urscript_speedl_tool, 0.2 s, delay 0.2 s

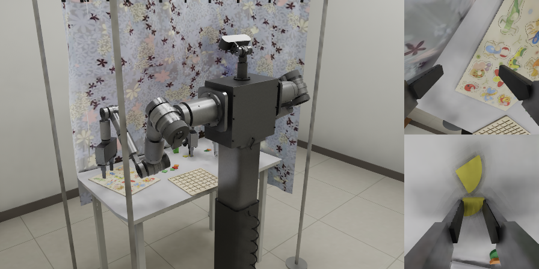R -69 856 1996, -1 100 -1, -29 0 96, 23. L -460 768 1569, -3 100 1, 16 0 99, 80. Camera 868, 0 34 94, 100 0 0

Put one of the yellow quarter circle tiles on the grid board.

speedl(in_tool([-0.002, -0.005, -0.028, 0.01, -0.01, 0.00]), a=5) # right
rq_move(209) # right
speedl(in_tool([0.000, 0.000, 0.000, 0.00, 0.00, 0.00]), a=5) # left
rq_move(0) # left
